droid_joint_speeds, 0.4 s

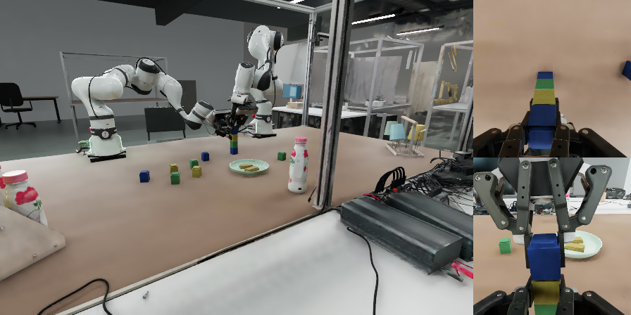R joints -45 -72 119 -107 -25 145 120, 297 82 95, 95 1 -30, 1 -100 1, 32. L joints -35 18 -16 -120 -11 127 -44, 304 82 135, -28 -4 -96, 3 -100 3, 32. Camera 1441 -610 386, -81 51 -29, 53 85 0

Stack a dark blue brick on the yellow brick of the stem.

[0.00, 0.00, 0.00, 0.00, 0.00, 0.00, 0.00, 1.00, -0.02, -0.01, 0.02, 0.01, 0.05, -0.02, -0.05, 0.19]
